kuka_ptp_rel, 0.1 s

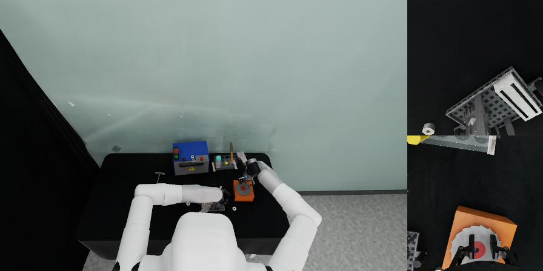R joints 75 41 -83 -72 113 64 -38, 552 -240 96, 26 1 -97, 28 -96 6, 24. L joints -81 7 104 -77 52 -36 -48, 443 -88 53, 29 -20 -94, 58 81 1, 40. Camera -103 12 1194, 69 0 -73, 3 -100 2

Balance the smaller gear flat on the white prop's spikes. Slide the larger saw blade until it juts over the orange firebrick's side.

R: PTP_REL {A1 2.74, A2 -0.07, A3 -4.49, A4 -0.05, A5 -6.80, A6 -0.28, A7 8.56}
R: GRIP(24.1)
L: PTP_REL {A1 -0.06, A2 -0.03, A3 -0.01, A4 0.04, A5 0.00, A6 -0.08, A7 0.03}
L: GRIP(0.0)
